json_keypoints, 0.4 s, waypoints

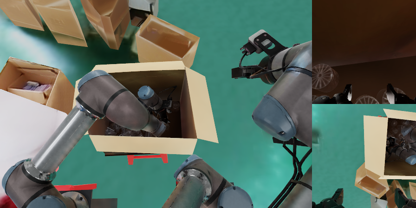R 367 -350 775, 47 0 -89, -1 100 0, 87. L 496 -151 83, -13 -44 -89, -98 20 4, 63. Camera 38 -48 1312, 41 -2 -91, -5 -100 0
{"right": {"points": [310.9, -349.9, 880.9, 367.4, -403.2, 774.9, 366.1, -295.8, 774.6]}, "left": {"points": [511.1, -98.1, 189.5, 455.2, -143.0, 84.8, 536.0, -159.9, 81.5]}}

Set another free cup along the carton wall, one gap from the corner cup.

{"left": {"points": [484.7, -74.9, 188.9, 412.9, -99.9, 87.3, 483.1, -143.5, 82.1]}}
